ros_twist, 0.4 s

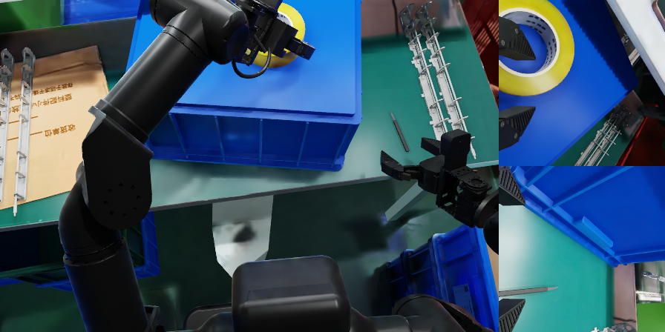R 432 -341 88, 74 29 -61, 27 -96 -13, 108. L 588 -85 326, 44 -37 -82, -66 -75 -1, 60. Camera 37 37 1091, 35 -2 -94, -9 -100 -2

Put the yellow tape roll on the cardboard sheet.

right_twist: {linear: {x: -0.066, y: 0.131, z: 0.021}, angular: {x: 0.35, y: -0.12, z: 0.22}}
right_gripper: {position: 0.108}
left_twist: {linear: {x: 0.021, y: -0.019, z: -0.041}, angular: {x: 0.00, y: 0.00, z: 0.00}}
left_gripper: {position: 0.060}
